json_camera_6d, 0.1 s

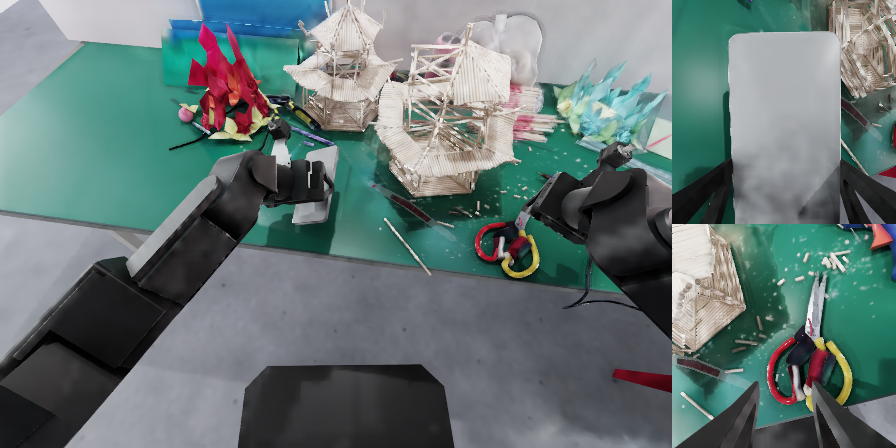R 343 -18 505, 1 3 100, 84 54 -3, 40. L -45 -65 570, 51 4 86, 86 -6 -51, 78. Base. Camera 550, 0 -50 -87
{"right": {"position": [0.343, -0.018, 0.505], "rotation": [0.543, -0.840, 0.017, 0.840, 0.543, -0.028], "gripper": 0.040}, "left": {"position": [-0.045, -0.065, 0.570], "rotation": [-0.037, -0.997, 0.065, 0.860, -0.065, -0.505], "gripper": 0.078}, "base": [0.000, 0.000, 0.000]}

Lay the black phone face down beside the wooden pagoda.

{"right": {"position": [0.366, -0.035, 0.540], "rotation": [0.541, -0.840, 0.049, 0.828, 0.521, -0.208], "gripper": 0.040}, "left": {"position": [-0.031, -0.063, 0.580], "rotation": [-0.021, -0.996, 0.086, 0.927, -0.051, -0.370], "gripper": 0.037}, "base": [0.000, 0.000, 0.000]}
